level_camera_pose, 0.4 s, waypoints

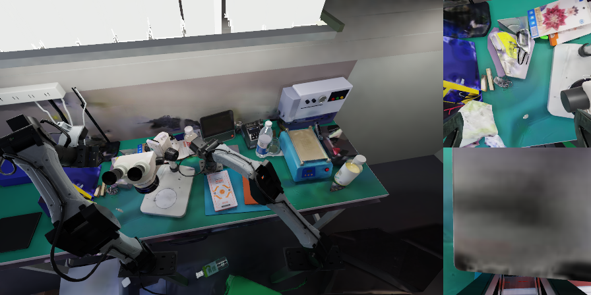R -69 844 519, -5 98 21, 97 0 23, 31. L -471 546 389, -4 87 49, 100 2 4, 98. Camera 862, -2 78 62, 100 2 0
R483711380495598521597500523031 L382637347496587549600502504098

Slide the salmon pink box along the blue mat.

R482711380496598522597499523030
